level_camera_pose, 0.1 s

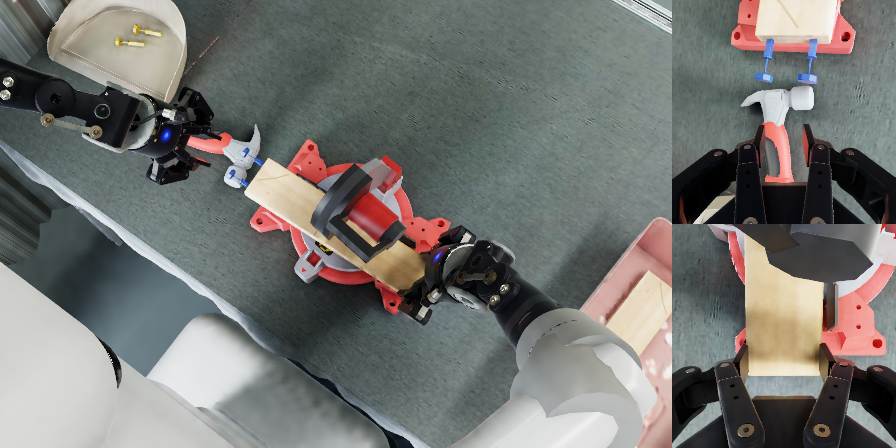R 114 1036 237, -28 94 19, 53 -1 85, 61. L -189 1017 425, 40 91 15, -41 32 -86, 39. Camera 1102, 0 96 29, 100 0 0
R529759309472594519553499585061 L453754356540591515459532414039

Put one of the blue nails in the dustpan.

R529759309472594519553499585020 L456751349542588524455543422032
